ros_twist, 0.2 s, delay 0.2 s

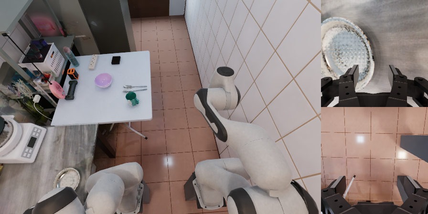R 337 -251 325, 3 1 -100, -100 -1 -4, 85. L -46 643 72, 43 1 -90, -90 0 -43, 44. Camera -140 31 1148, 53 -1 -85, -6 -100 -2

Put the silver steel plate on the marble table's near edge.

right_twist: {linear: {x: 0.000, y: 0.000, z: 0.000}, angular: {x: 0.00, y: 0.00, z: 0.00}}
right_gripper: {position: 0.085}
left_twist: {linear: {x: -0.031, y: -0.004, z: 0.055}, angular: {x: 0.01, y: -0.03, z: 0.01}}
left_gripper: {position: 0.085}
